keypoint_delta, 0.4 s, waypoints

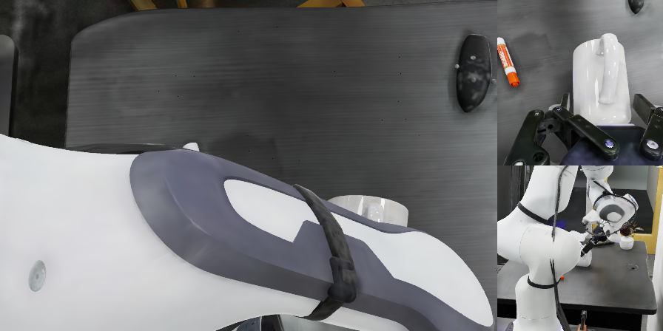R 115 685 130, 11 77 63, 99 0 -16, 88. Camera 760, 1 94 35, 100 -1 0

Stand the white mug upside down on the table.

R501499498496501501504501498
